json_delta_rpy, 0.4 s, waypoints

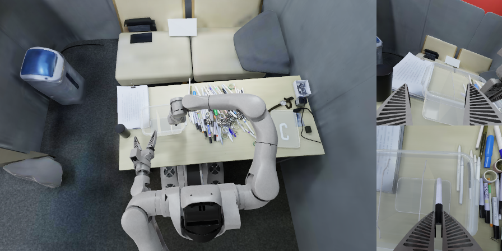R 446 98 133, 13 10 -99, 15 -99 -8, 13. L 354 272 207, 93 3 -37, 15 -94 31, 119. Camera 33 34 1272, 32 -1 -95, -6 -100 -1

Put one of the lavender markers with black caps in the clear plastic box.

{"right": {"position": {"x": -4.4, "y": -0.7, "z": -15.9}, "rotation": {"roll": -0.3, "pitch": 1.0, "yaw": 0.1}, "grip": 0.19}}
